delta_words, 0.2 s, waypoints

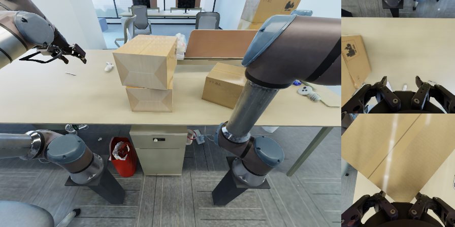R 567 377 701, 0 100 0, -12 0 99, 87. L -485 267 660, 1 89 46, -100 1 0, 88. Camera 514, 0 69 72, 100 0 0

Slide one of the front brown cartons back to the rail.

R left 12 up 1 near 12 cw 1 close 1
